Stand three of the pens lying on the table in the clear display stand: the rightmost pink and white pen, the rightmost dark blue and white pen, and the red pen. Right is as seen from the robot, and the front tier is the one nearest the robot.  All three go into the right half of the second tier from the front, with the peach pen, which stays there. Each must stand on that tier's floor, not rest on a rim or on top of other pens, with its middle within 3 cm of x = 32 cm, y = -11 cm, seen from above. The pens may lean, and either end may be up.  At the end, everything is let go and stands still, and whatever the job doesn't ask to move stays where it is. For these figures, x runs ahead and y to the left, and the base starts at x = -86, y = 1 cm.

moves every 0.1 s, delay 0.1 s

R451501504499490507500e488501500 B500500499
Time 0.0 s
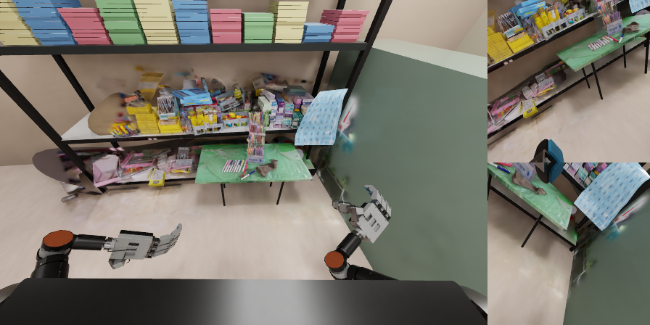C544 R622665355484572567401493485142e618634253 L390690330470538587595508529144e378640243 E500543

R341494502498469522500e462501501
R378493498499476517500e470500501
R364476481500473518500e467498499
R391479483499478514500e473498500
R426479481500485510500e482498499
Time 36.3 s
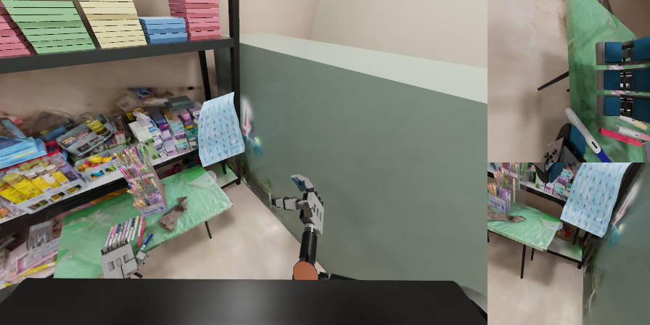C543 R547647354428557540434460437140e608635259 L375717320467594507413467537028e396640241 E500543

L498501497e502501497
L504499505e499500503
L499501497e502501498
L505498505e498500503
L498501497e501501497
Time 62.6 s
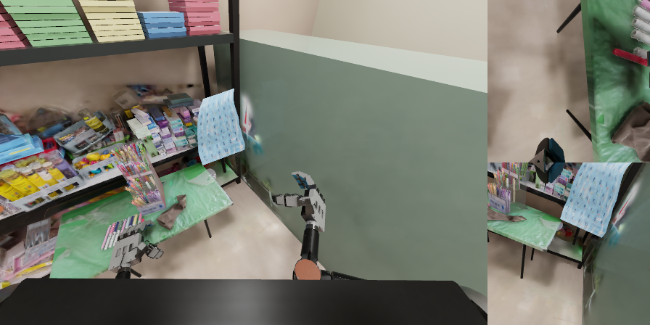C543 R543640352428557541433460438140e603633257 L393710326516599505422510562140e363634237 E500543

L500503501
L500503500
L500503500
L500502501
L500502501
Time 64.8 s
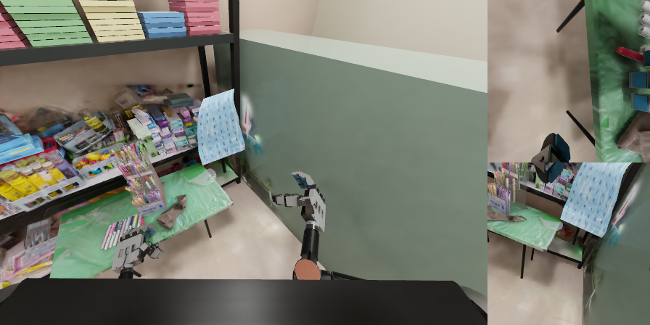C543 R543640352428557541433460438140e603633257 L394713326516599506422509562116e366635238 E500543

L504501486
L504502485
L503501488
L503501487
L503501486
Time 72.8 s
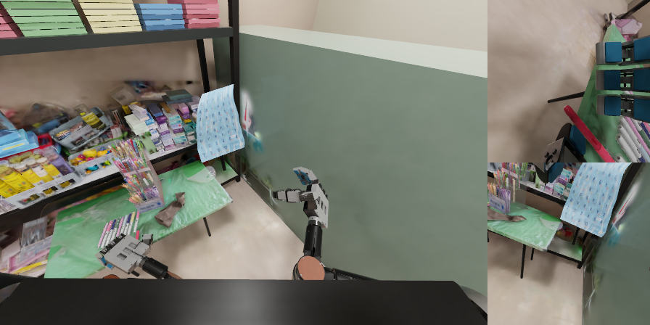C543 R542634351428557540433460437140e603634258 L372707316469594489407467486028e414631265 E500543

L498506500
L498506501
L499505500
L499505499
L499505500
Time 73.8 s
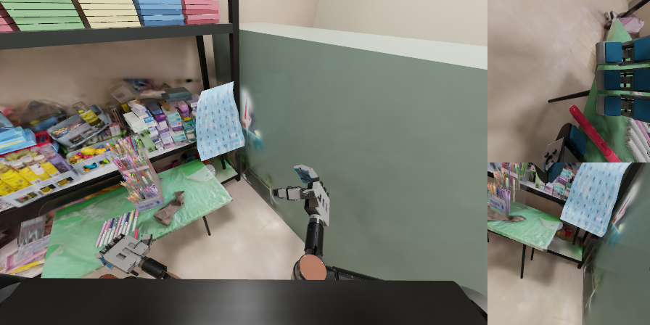C543 R542630352428557540434460437140e603632260 L371706316469594488407467486028e414630266 E500543

L499503500
L499503500
L500504500
L500503499
L499503499
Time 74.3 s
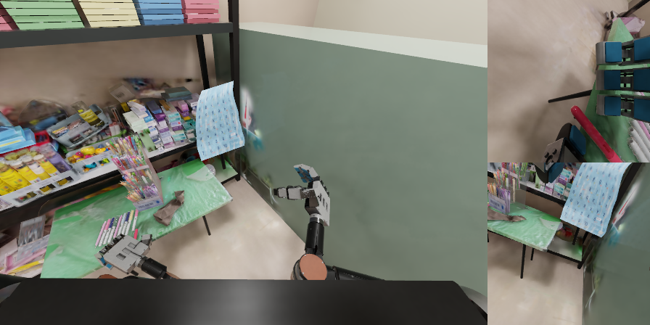C543 R542629352428557540434460437140e603632260 L371706316469594488407467486028e414630266 E500543

L499503499
L500503500
L500503500e498502505
L499503500
L499502500
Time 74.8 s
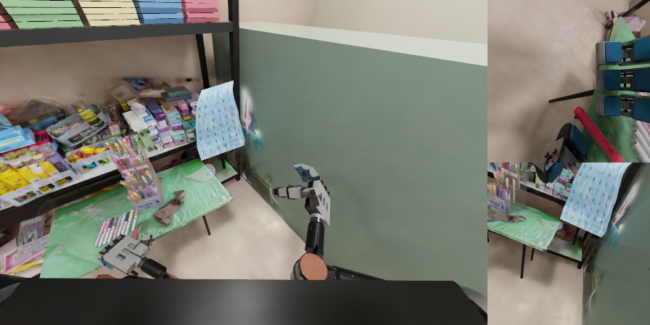C543 R542628352428557540434460437140e603632260 L371707316469594488407467486028e413630266 E500543

hold
hold
hold
hold
L500501500500499500479
L500501500500499500479
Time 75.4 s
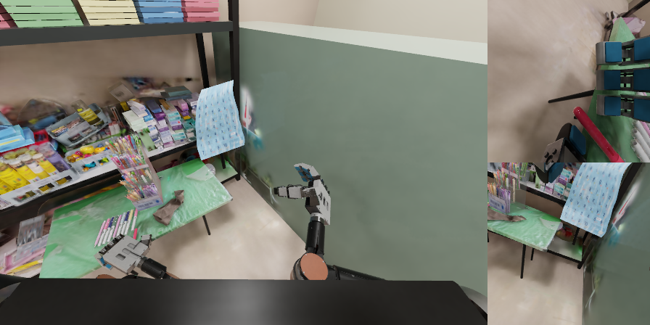C543 R542628352428557540433460437140e602632261 L370707317469594488407467485006e413631268 E500543

L500500500500500500505
hold
hold
hold
hold
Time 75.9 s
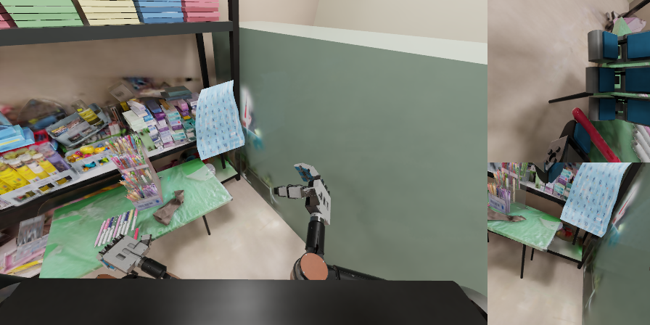C543 R542627352428557540433460437140e602632261 L370707317469594488407467485006e413630268 E500543

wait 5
L500499500
L500497500
L500494500
L500490500
L500487500
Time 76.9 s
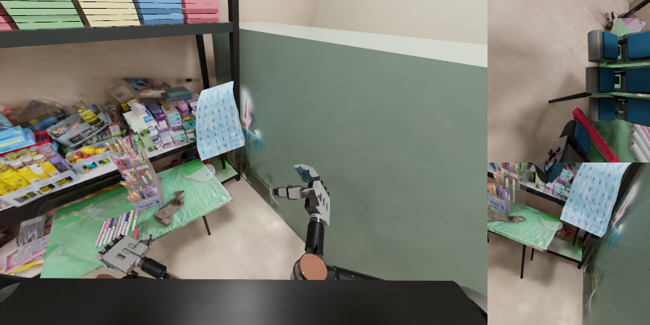C543 R542628352428557540434460437140e603631260 L371706316469594488407467485006e414630267 E500543

L500485499
R500502500 L500489500
R500503500 L500489500
R500505500 L500487500e457496534
R500504499e500505500 L500485500e449497542
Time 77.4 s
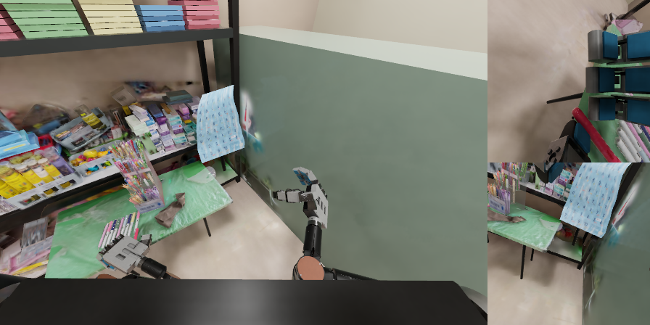C543 R542634351428557540433460437140e603634258 L371707316469594488407467486006e412631268 E500543

R500505500e499509500 L496485502e465495536
R500506501 L496490503e485497516
R500502500 L499498501
hold
hold
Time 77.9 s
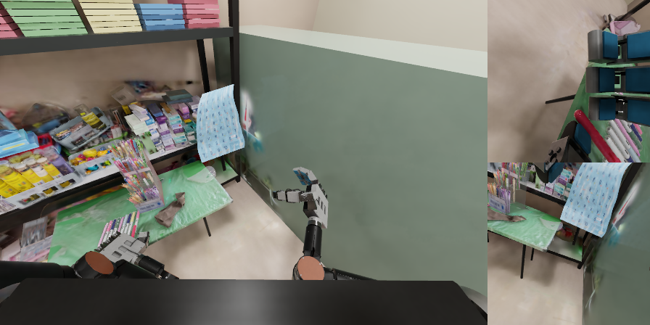C543 R542634351428557540433460437140e603633258 L370701316469594488407467485006e399628279 E500543

hold
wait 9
L498500500499500501500e501501499
L492499500498500503500e502501498
L486498500498500506500e502502496
L480496501497501509500e502504493
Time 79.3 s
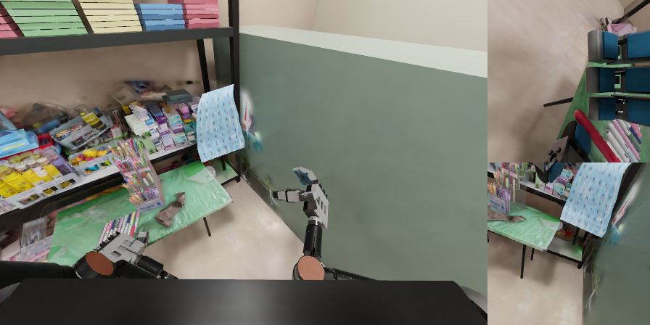C543 R542634351428557540433460437140e603633258 L368700316465593486408464486006e399628278 E500543

L475493502496502511500e501504493
L472488505496502513500e501504492
L472484509497501513500e502505490
L473479512498501513500e502505489
L476474516498501513500e501506487
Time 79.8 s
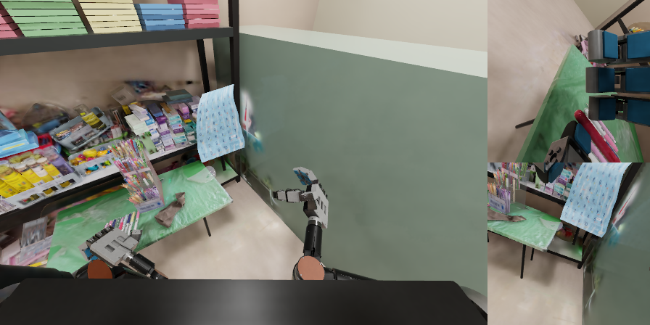C543 R542634351428557540433460437140e603633258 L353694318445581480419442491006e400631273 E500543

L483471522500502513500e500507486
L490468524502503511500e500507486
L495468523502502508500e501505484
L504465523503503506500e500504484
L512466524503504504500e498505483
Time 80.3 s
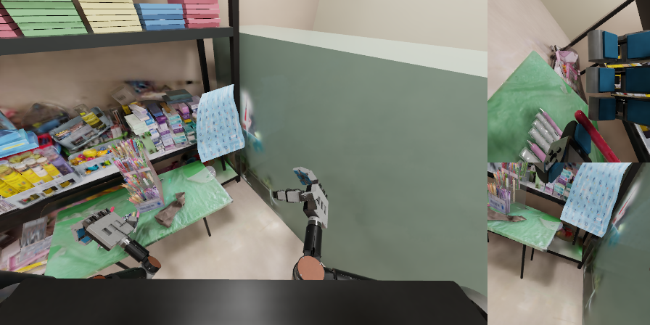C543 R542634351428557540433460437140e603633258 L347675331428567483433426492006e400634264 E500543

L519467524503505502500e499504485
L524469520503506500500e498504484
L528471518503507498500e497504484
L530474515502507497500e497503486
L531477512501508497500e497503487
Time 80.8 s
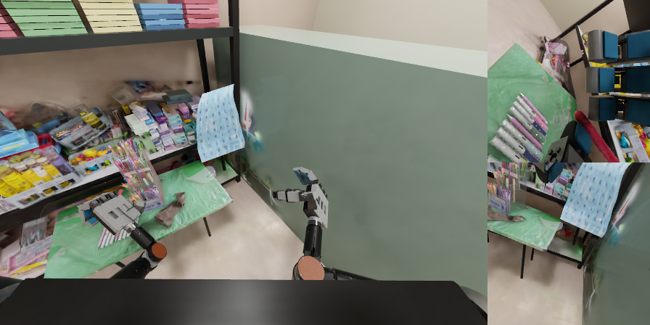C543 R542634351428557540433460437140e603633258 L360658342427568493432427497006e399636256 E500543

L530480509501508496500e497502488
L527483505501507496500e498502490
L522486503500506497500e498501492
L516491502500504498500e499501495
L509495501e500500498
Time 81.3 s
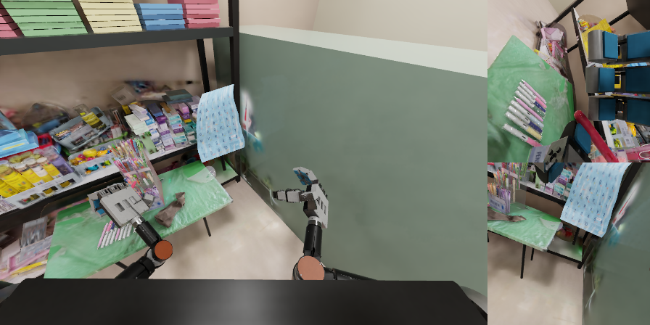C543 R542634351428557540433460437140e603633258 L373650345431573502428431505006e398637251 E500543

L503498501e499500499
hold
hold
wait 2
L500499502499501500500e498500499
L501498506499502500500e496500501
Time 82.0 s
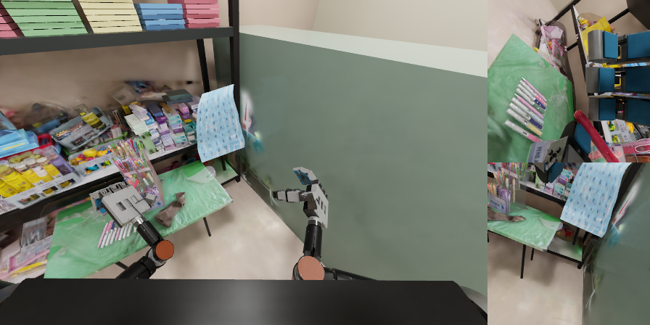C543 R542634351428557540433460437140e603633258 L374649345431573503427431506006e397637252 E500543

L502498513498504501500e494499505
L502497520496506501500e492499507
L503495525495507502500e489498510
L505493530495508503500e487497514
L506492534494510504500e485496516
